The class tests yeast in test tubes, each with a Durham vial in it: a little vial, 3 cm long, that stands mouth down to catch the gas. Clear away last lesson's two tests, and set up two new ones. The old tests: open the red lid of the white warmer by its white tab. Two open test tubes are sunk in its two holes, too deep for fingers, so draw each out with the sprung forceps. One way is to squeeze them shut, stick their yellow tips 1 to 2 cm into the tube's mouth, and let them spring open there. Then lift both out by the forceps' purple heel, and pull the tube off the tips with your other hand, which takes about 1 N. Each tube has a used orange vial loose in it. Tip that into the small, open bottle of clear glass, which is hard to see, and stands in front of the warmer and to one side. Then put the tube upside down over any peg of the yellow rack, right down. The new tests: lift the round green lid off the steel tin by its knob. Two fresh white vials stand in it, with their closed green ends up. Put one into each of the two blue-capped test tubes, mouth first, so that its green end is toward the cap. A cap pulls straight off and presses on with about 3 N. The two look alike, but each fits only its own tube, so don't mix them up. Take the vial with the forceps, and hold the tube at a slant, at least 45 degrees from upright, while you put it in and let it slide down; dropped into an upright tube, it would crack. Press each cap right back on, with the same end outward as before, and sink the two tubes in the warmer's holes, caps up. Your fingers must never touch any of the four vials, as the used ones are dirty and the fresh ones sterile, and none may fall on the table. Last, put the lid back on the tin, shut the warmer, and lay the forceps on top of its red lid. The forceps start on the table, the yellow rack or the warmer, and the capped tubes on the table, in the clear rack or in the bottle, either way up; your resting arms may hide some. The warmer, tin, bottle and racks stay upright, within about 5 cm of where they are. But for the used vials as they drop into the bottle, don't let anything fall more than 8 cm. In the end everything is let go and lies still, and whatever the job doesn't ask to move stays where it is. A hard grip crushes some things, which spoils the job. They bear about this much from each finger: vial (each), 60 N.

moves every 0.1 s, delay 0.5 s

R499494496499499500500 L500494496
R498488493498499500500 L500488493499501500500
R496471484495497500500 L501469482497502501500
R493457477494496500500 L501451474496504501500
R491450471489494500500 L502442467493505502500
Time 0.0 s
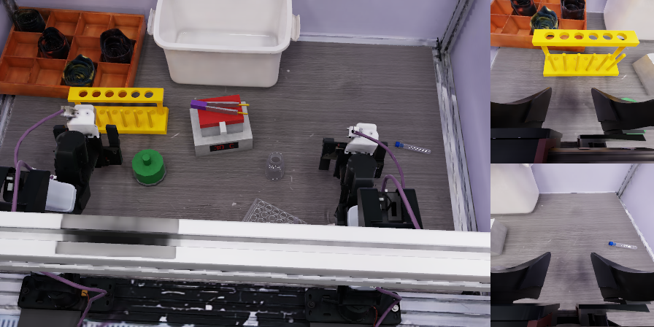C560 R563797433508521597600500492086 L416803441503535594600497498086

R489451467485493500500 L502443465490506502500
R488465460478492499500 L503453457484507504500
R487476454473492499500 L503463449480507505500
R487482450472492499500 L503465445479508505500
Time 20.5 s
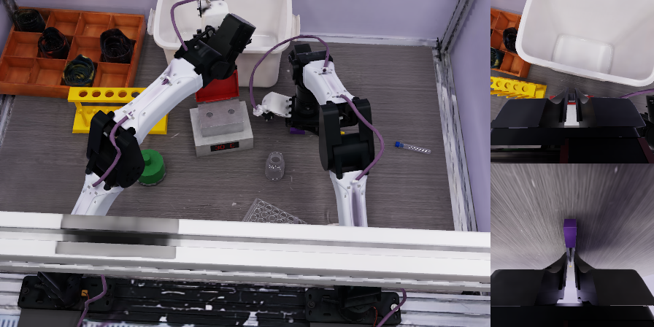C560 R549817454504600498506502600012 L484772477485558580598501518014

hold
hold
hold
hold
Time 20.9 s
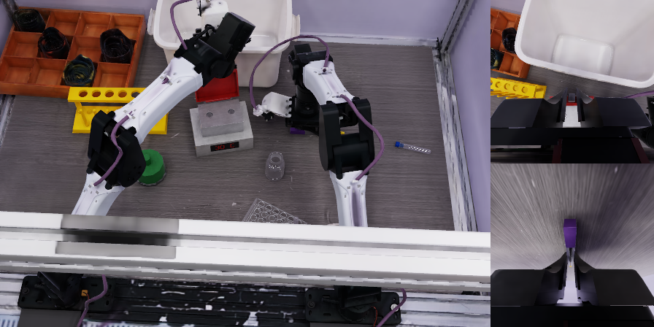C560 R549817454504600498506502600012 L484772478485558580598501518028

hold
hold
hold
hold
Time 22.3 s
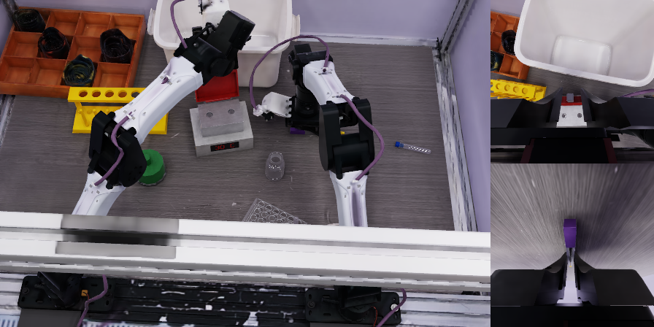C560 R549817454504600498506502600012 L485770478487558581599501516039

R445419482522514550490 L455499452473533497500
R436425485520511554490 L461523468470538495500
R427435492516505555490 L481551488470543491500
R420440497513500556490 L499566500470546488500
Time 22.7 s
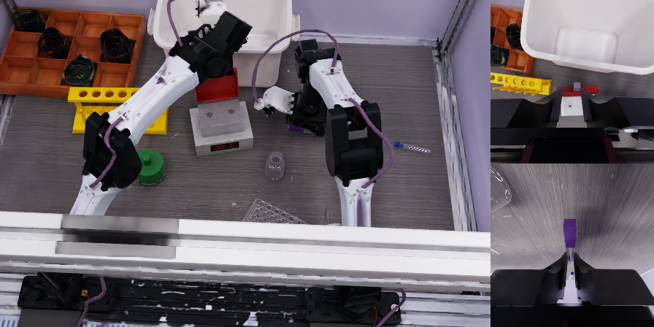C560 R547805447491600502512499599012 L481769469488565575599505511039

R414445510511494555490 L513560505477540486500
R411448518510490554490 L520552506482533487500
R403453530509483551490 L519525498490522489500
R400457538509478549490 L517499495497515491500
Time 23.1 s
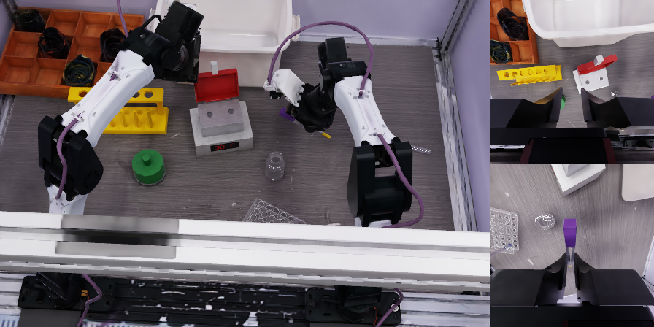C560 R535782436453585524529489595012 L466766458509580559599500485039

R406469547508475543490 L511487494500509493500
R416479549507474536490 L507487495500505495500
R438480540509479527490 L505489495500503496500
R457478528511484520490 L504490495499502497500
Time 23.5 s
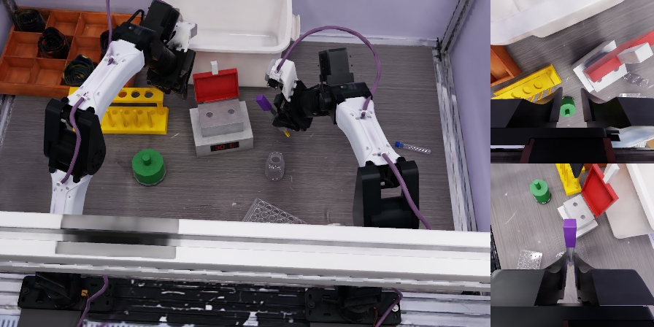C560 R515772435420553529533498594012 L465787462531590532589484458039

R476482512512489513490 L502491495499502497500
R485489507511492509490 L501492496
R489497505509495506490 L500495497
R490503504507496504490 L499497498
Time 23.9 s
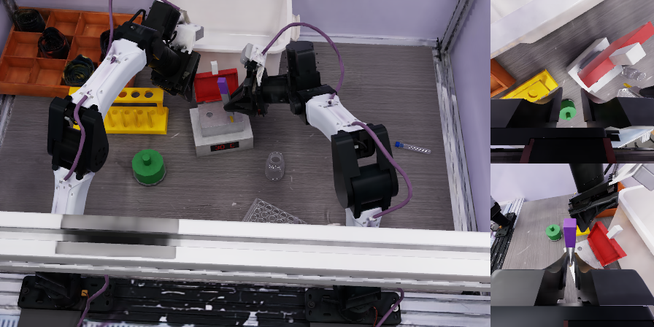C560 R489773447403520512515510598012 L467788462537588528585480451039

R491503503505497503490 L498497499
R492503502503498502490 L498497500
R492503502502498502490 L498497500
R492504501 L499497500
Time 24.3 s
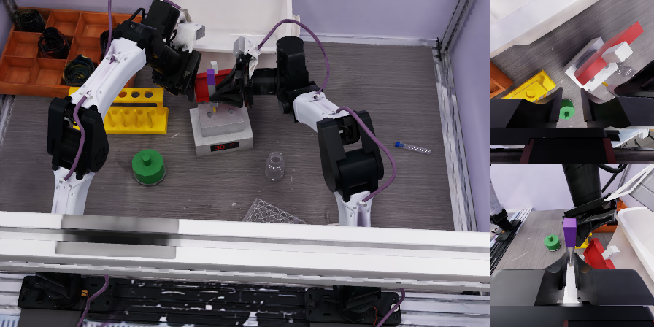C560 R483772451400508504505506600012 L469786461540588526583477450039

R492504501 L499497499
R492505501 L500498499
R493505501
R495501501 L500502499
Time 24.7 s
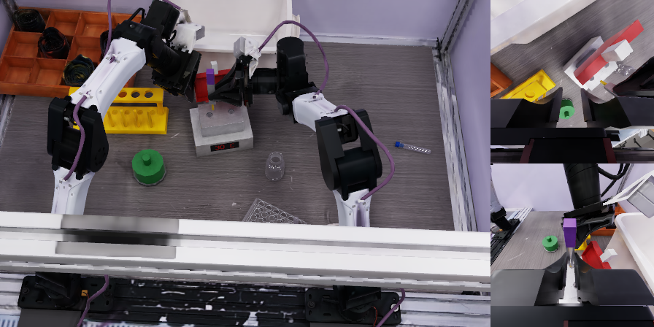C560 R483772452400506504504503600012 L468786461541588526583476450039

R498496501 L500504499
R500494502 L500504499
R500494502 L500504500
R500495502 L500503500
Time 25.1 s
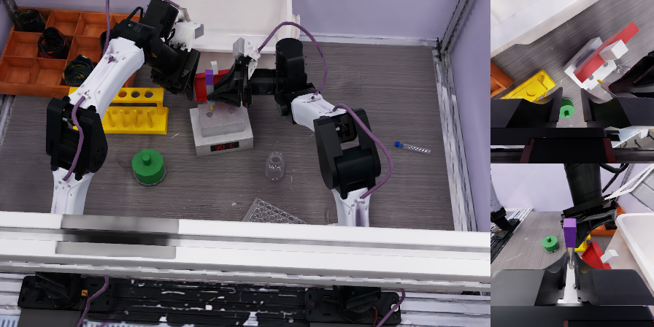C560 R482774452400505503503503600012 L468785461541587527583476450039

R500495502 L500502500
R500495502 L500502500
R500495502 L500502500
R501497501
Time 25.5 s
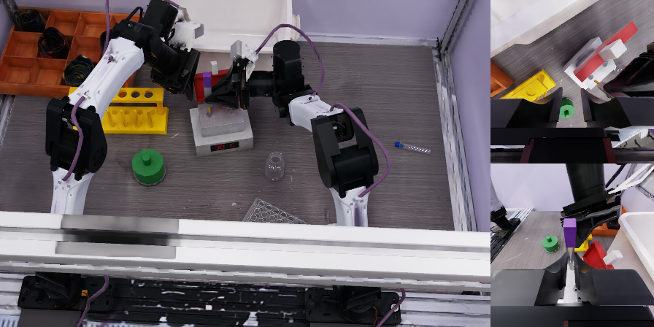C560 R481775452400505502502503600012 L468785461541587527583476450039

hold
hold
hold
R501501499
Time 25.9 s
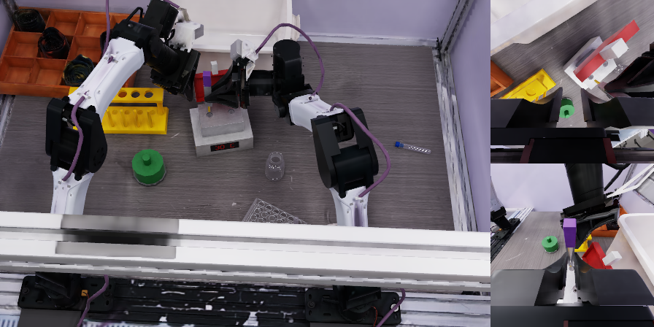C560 R481774452400504502502502600012 L468785461541587526583476450039

R501502499501500500490
R501505499502500500490
R501508499503500500490
R501510498503500500490
R501513498503500500490
R501517498
R501518498
R501518498
R501518498
R501518497
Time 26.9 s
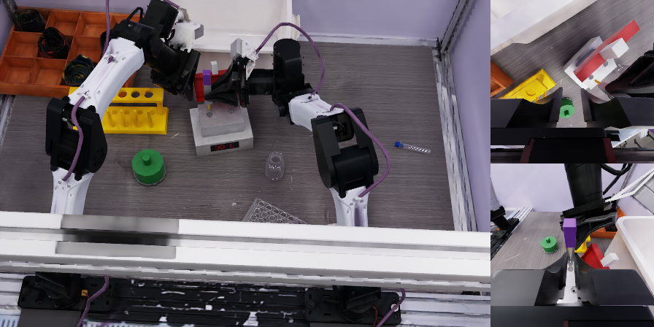C560 R480773452400504502502500600012 L468785461541587526583476450039

R501518497
R501518497
R501516498
R501510499
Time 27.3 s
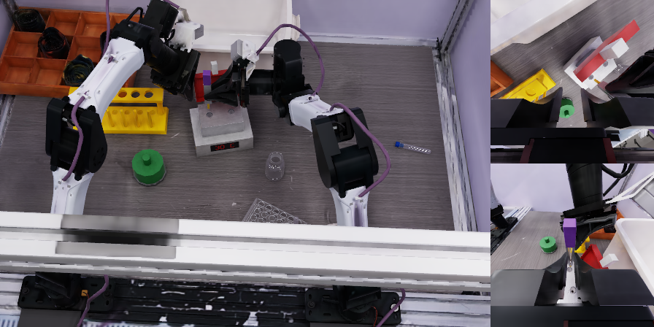C560 R480773452400503502502497600012 L468785461541587526583476450039

R500502500
R500497500
R500497500
R500497500
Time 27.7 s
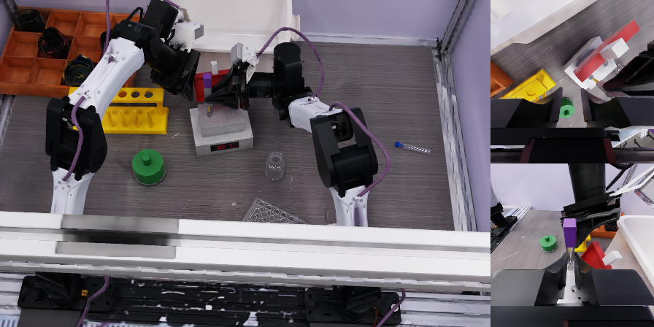C560 R481776452400504502502498600012 L468785461541587526583476450039

R500497500
R500498500
R500498500
R500498500
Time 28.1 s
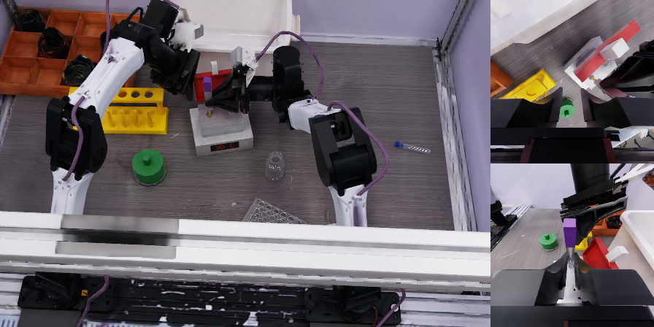C560 R481778452400504502502499600012 L468785461541587526583477450039

R500498500
R500498500
R500498500
R500498500
R500498500
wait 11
R500500500
R500502501
R500503501499501499490
R500505501
R500508501
R500510502498500499490
R500511502
R499514502
R500515503497501499490
R499517503497501499490
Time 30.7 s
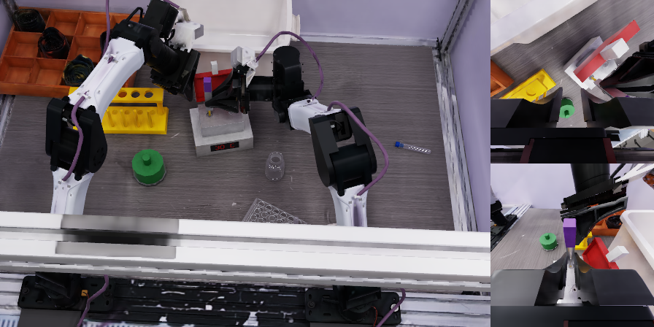C560 R481778451400504502502499600012 L468785461541587527583477450039

R500518503497501498490
R499518503497500498490
R499518503496500498490
R499517503496501499490
R499516503497501499490
R499516504497501499490
R499515503
R499510502
R500502501
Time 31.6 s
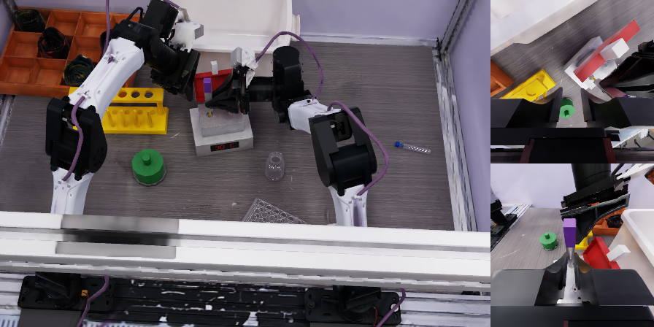C560 R481779451400505502502499600012 L468785461541587527583477450039

R499497500
R500496500
R500496500
R500496500
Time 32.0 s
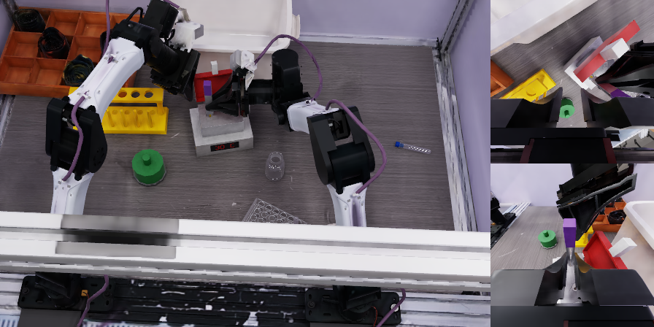C560 R481783452400506502503502600012 L468785461541587527583477450039

R500496500
R500496500
R500496500
R500497500
R500497500
R500497500
R500498500
R500498499500499500519
R500498499500499500519
R500499499500499500517
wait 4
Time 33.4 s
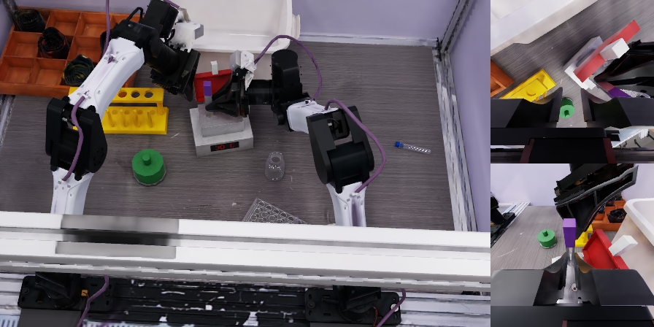C560 R481783452400506503503502600021 L468785461541587527583477450039

R500498500
R500495500
R500488500
R500480500
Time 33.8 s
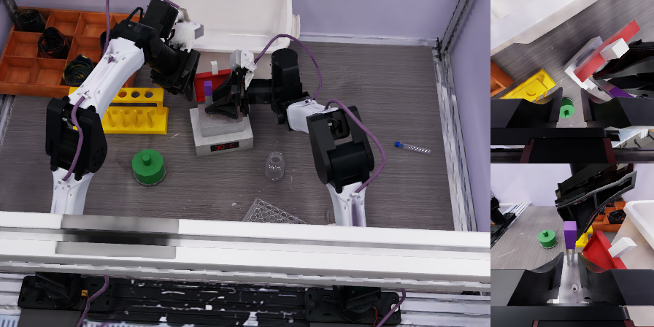C560 R481783452400506502502502600030 L468785461541587527583477450039

R500471500
R500462500
R500459499503500501500
R500460499503500501500
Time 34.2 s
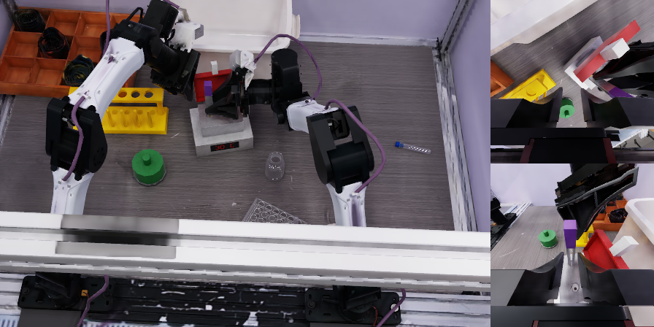C560 R481783452400506502502504600030 L468785461541587526583477450039

R500470498
R500478498
R500486498
R500489497
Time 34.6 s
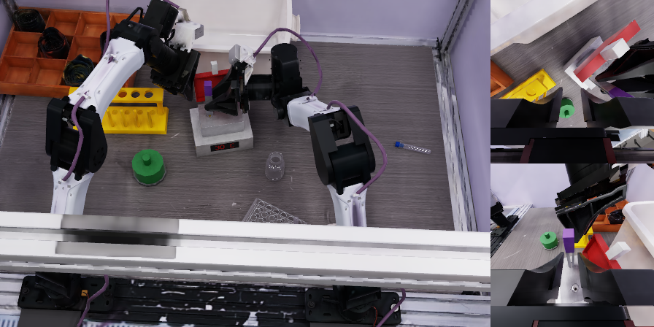C560 R480779453400507502502505600030 L468785461541587526583477450039

R500489498
R500488498
R500488498
R500488498503500501500
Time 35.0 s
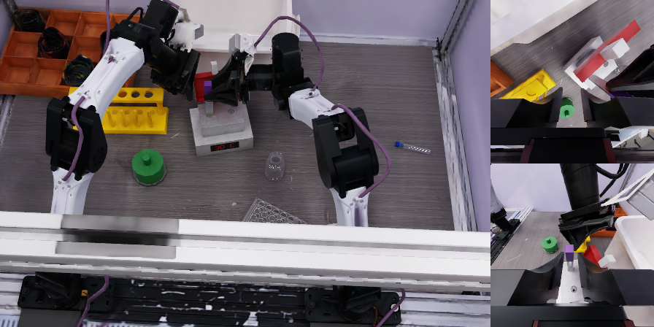C560 R480772453400506502502503600030 L468785461541587526583477450039

R500488498
R500491499
R500496500
hold
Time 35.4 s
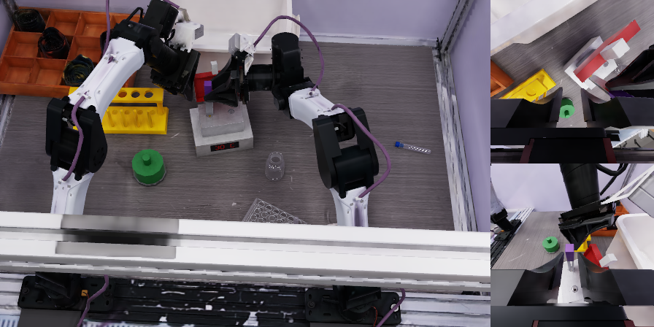C560 R480772453400507502502505600030 L468785461541587526583477450039

R499503501
R499503501
R499503501
R500503501
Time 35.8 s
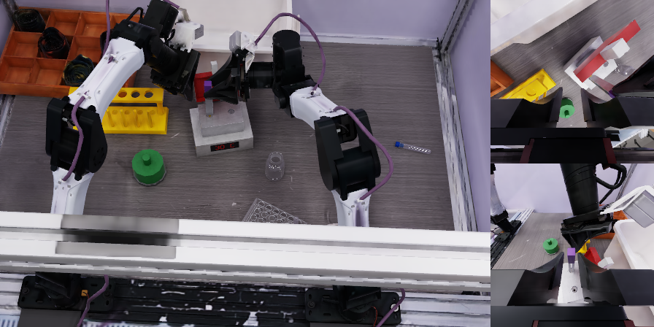C560 R481768452400506502502502600030 L468785461541587526583477450039

R499503501
R499503501
R500503501
R500503500
R500503500
R500503500
R500503500499500500495
R500503500499500500495
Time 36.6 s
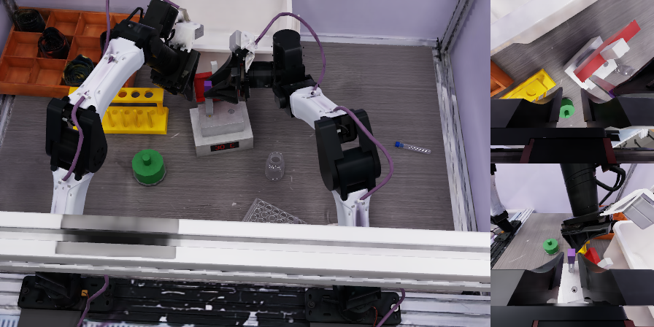C560 R481768452400506502502502600030 L468785461541587526583477450039

R500503500499500500495
R500504500499500499495
R500504500499500499495
R500504500499500499495
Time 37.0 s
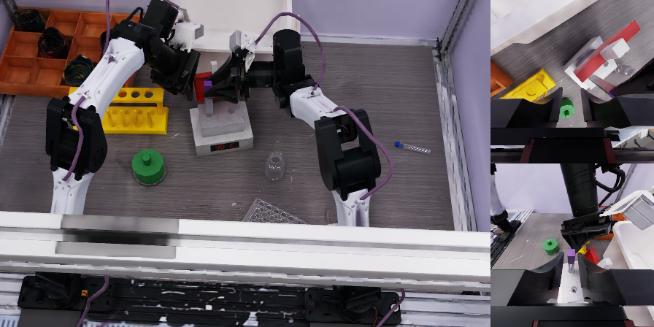C560 R481768452400505502502501600029 L468785461541587526583477450039

R500504500499500499495
R500504500499500499495
R500503500499500500495
R500502500500500500495
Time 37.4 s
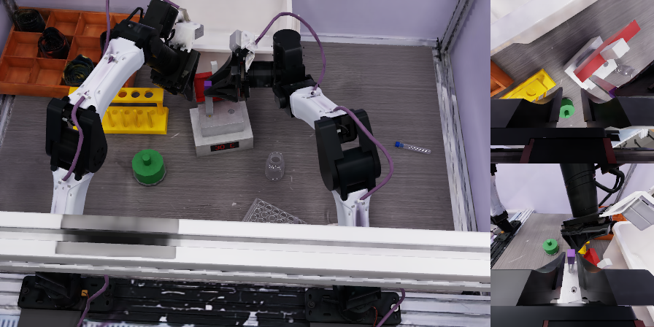C560 R481768453400505502502501600023 L468785461541587526583477450039

R500502501500500500495
R500502501500500500495
R499502500500500500495
R499501500499500500495
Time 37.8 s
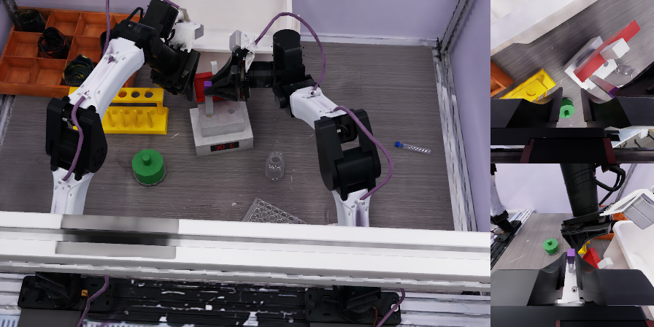C560 R481768452400506502502502600016 L468785461541587526583477450039

R500500500499500500508
R500499500
R500496500
R499492500
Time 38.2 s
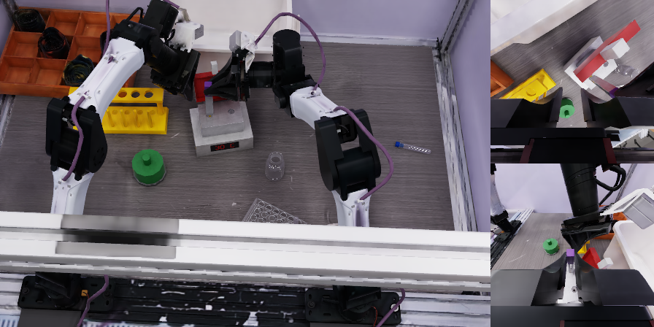C560 R481768452400506502502502600014 L468785461541587526583477450039

R500486500
R500480500
R500475500
R500471499
